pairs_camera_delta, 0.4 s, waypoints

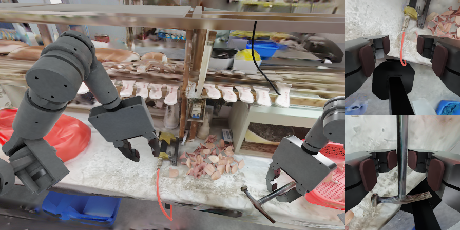R 444 337 706, 0 80 60, 39 55 -74, 26. L -104 157 652, 18 64 74, 97 -23 -4, 69. Base. Camera 701, 1 -80 -60

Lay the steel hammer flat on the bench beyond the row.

R: position x=+2 y=+5 z=+3 rotation rx=+0.0 ry=+0.1 rz=-0.4 grip=-3 | L: position x=+0 y=+0 z=+0 rotation rx=+0.1 ry=-0.1 rz=+0.1 grip=-1 | base forward=+0 left=+0 turn_left=+0.0
